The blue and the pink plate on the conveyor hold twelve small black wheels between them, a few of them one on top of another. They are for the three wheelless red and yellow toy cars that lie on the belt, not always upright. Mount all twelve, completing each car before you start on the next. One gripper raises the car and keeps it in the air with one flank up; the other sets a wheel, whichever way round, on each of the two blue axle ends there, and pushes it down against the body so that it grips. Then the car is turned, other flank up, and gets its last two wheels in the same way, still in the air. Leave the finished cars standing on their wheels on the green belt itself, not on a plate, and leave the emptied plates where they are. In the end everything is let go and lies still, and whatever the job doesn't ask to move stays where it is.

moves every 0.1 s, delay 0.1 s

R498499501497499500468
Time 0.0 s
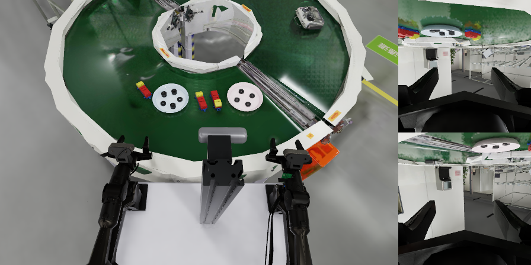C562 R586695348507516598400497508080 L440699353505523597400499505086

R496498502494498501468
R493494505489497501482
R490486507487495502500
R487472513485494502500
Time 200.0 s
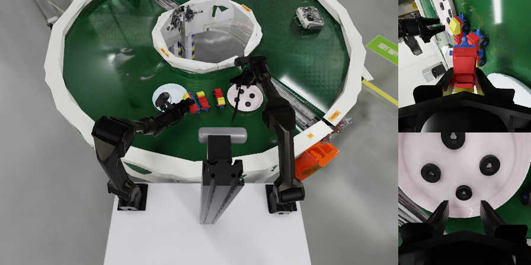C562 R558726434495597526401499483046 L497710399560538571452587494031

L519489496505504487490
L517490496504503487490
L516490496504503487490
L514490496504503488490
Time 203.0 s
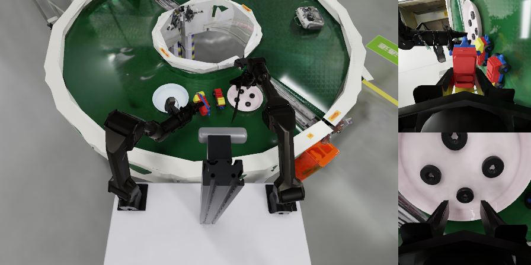C562 R558728434495596526401500483046 L507707395572521566471596501031

R499509499
R499509499
R499508499
R499508499
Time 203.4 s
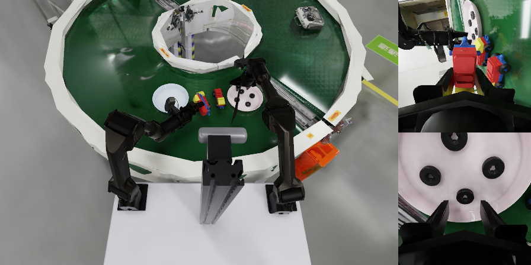C562 R558729434496596526401500483046 L507707395572521566471596501031

R500507499
R500503500
hold
hold
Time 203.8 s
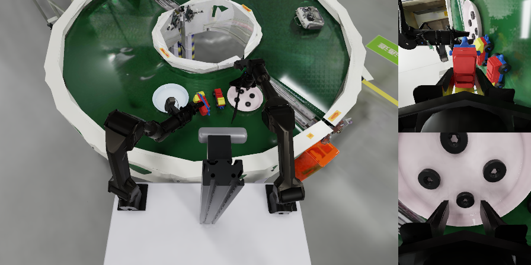C562 R558731434496597525401500483046 L507707395572521566471596501031

hold
hold
hold
R500499500501500500470
R500499500500500500470
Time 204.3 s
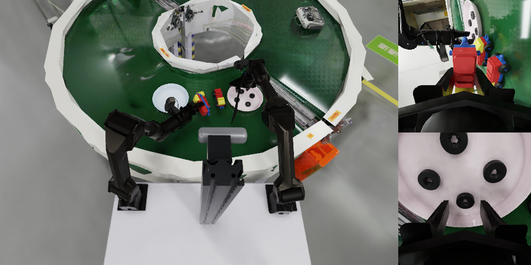C562 R558731434496597525401500483034 L507707395572521566471596501031

R500499500500500500483
R500498500500500500491
R500499500500500500491
R500499500500500500491
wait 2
R499486499501500501490
R499473499503500501490
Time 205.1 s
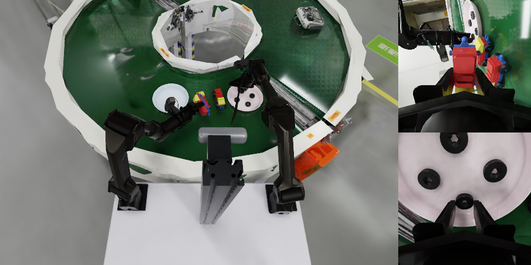C562 R558731434496597525401500483027 L507707395572521566471596501031

R491463494503499503490
R483456489504498505490
R469457479502497508490
R458462469500495510490
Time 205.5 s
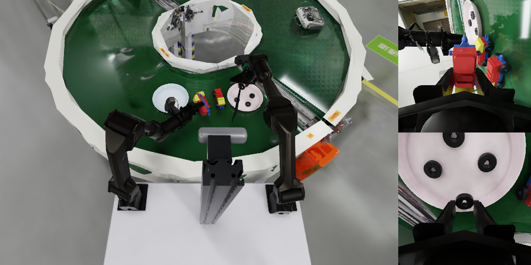C562 R555718432493595529402498481027 L507707395572521566471596501031

R450466463498495512490
R448468461498494512490
R453471465498495512490
R459475469498496511490
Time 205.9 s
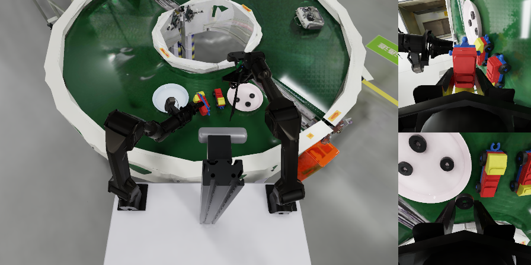C562 R539706421481594528404488474027 L507707395572521566471596501031

R463479472498497510490
R474487480498499507490
R473488481498498508490
R470487479497498509490
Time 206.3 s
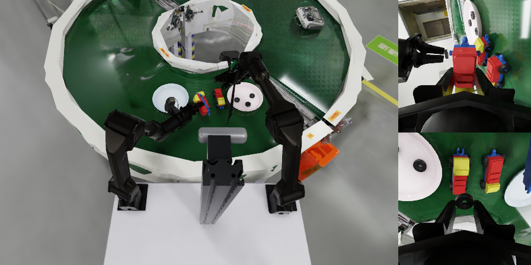C562 R530699415473592528406481472027 L507707395572521566471596501031

R465485476497497510490
R472489481498498508490
R470494483498498506490
R469498486498499504490
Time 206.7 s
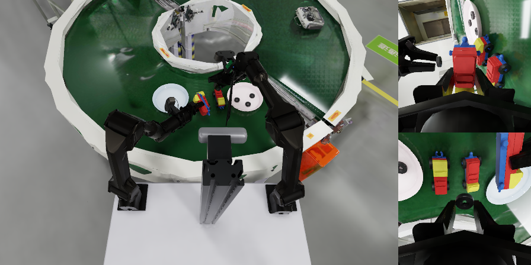C562 R522694409467591526408476469027 L507707395572521566471596501031

R469499488498500503490
R472499490499500503490
R479501493
R483507496
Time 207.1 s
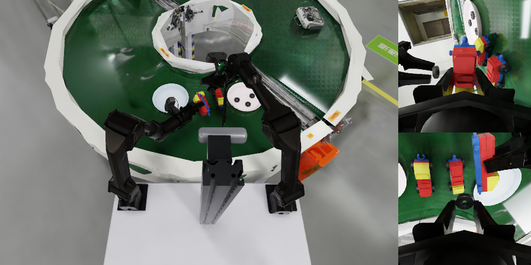C562 R513693405465590525409474468027 L507707395572521566471596501031

R487508499
R487510501
R487511502
R488513502
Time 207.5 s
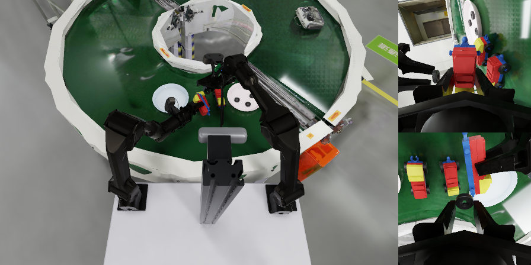C562 R511693404465590526409474469027 L507707395572521566471596501031

R488513501
R488514501
R491512502
R493511502
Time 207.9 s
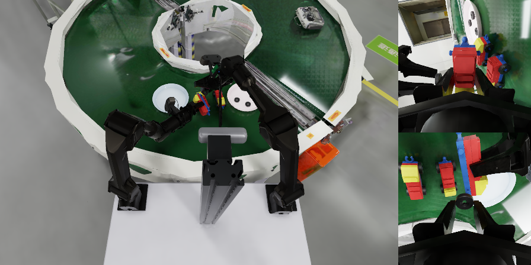C562 R508694404465590526409474469027 L507707395572521566471596501031

R495510503
R495510503
R495509503
R496510503
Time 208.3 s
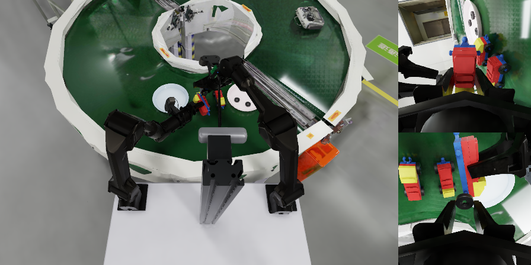C562 R508695404465590526409474469027 L507707395572521566471596501031

R496508502
R497505501
R497501500
R498499499
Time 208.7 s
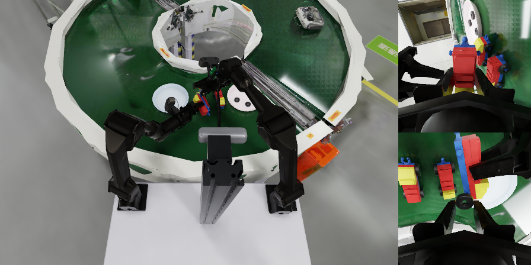C562 R507697404465590525409473469027 L507707395572521566471596501031

hold
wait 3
R498501499
R497502499
R497503499
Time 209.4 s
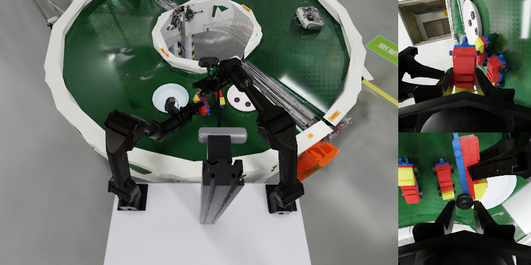C562 R507697404465590525409473470027 L507707395572521566471596501031

R498503499
R499503500
R499503500
R500503500
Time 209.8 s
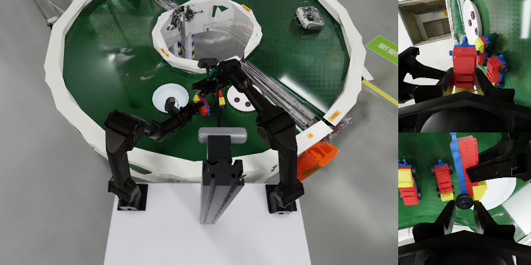C562 R506698404464590525409473469027 L507707395572521566471596501031

R500503500
R500503500
R499503500
R499504499
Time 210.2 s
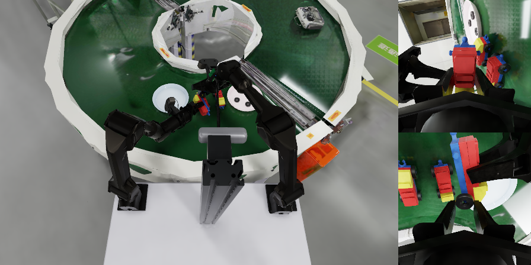C562 R506700404464590526409472470027 L507707395572521566471596501031

R499505498
R499507498
R498507499502501499490 L500497501
R498509498503501499490 L501495501
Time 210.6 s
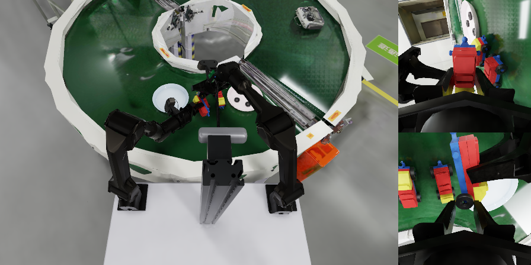C562 R505701404464590526409472470027 L507708395572522566470596500031

R499510498504501499490 L501495501
R500508498503500499490 L500495501
R500509498 L501494501
R500508498 L501494501
